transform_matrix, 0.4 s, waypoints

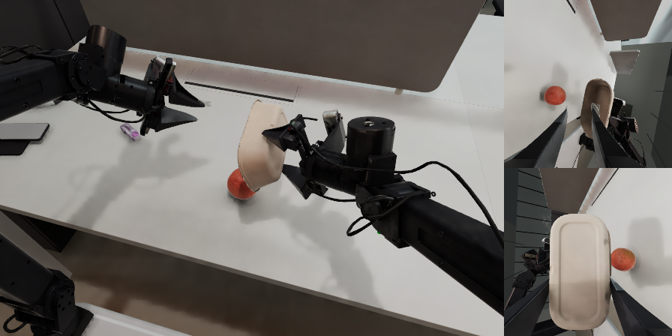R 360 33 196, 37 87 -33, 6 -38 -92, 87. L 396 216 213, 49 -72 -49, 23 -44 87, 36. Camera -22 -58 612, 61 22 -76, 34 -94 0
right matrix: 0.928 0.056 0.367 0.360 -0.321 -0.377 0.869 0.033 0.187 -0.925 -0.332 0.196; gripper: 0.087
left matrix: 0.840 0.232 0.491 0.396 0.540 -0.439 -0.718 0.216 0.049 0.868 -0.493 0.213; gripper: 0.036

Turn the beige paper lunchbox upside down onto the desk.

right matrix: 0.919 0.157 0.361 0.396 -0.113 -0.774 0.623 0.014 0.377 -0.613 -0.694 0.150; gripper: 0.082
left matrix: 0.666 0.527 0.528 0.416 0.728 -0.614 -0.305 0.303 0.163 0.588 -0.792 0.159; gripper: 0.043
